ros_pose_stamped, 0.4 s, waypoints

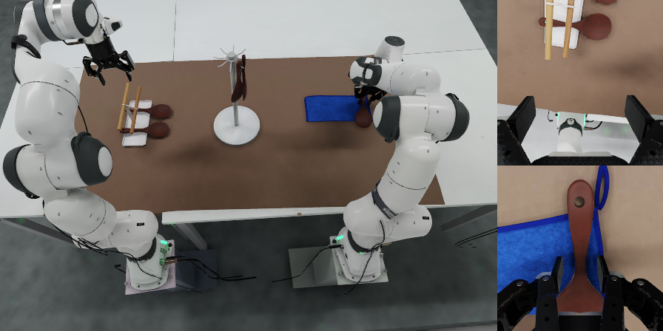R 601 -540 26, -1 0 -100, -18 -98 1, 42. L 487 443 345, -20 -2 -98, 15 -99 -1, 88. Camera -240 -7 1156, 43 1 -90, -3 -100 -2
right_pose: {position: {x: 0.6012, y: -0.5399, z: 0.0257}, orientation: {x: 0.996, y: -0.091, z: -0.006, w: 0.003}}
right_gripper: {position: 0.0423}
left_pose: {position: {x: 0.4875, y: 0.4430, z: 0.3447}, orientation: {x: 0.992, y: 0.074, z: -0.099, w: 0.003}}
left_gripper: {position: 0.0878}

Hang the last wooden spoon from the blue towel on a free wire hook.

right_pose: {position: {x: 0.6061, y: -0.5411, z: 0.0217}, orientation: {x: 0.996, y: -0.092, z: 0.003, w: 0.002}}
right_gripper: {position: 0.0424}
